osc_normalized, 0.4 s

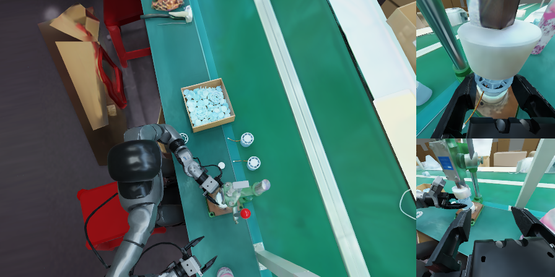R 169 -271 181, 88 41 -25, 41 -91 -6, 72. L 263 -110 90, 57 -76 -32, -81 -59 -4, 54. Camera 188 -177 1196, 6 28 -96, 98 -20 0

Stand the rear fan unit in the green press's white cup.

[0.000, 0.000, 0.000, 0.000, 0.000, 0.000, -0.82, 0.001, -0.001, -0.019, 0.000, 0.000, 0.000, 0.00]
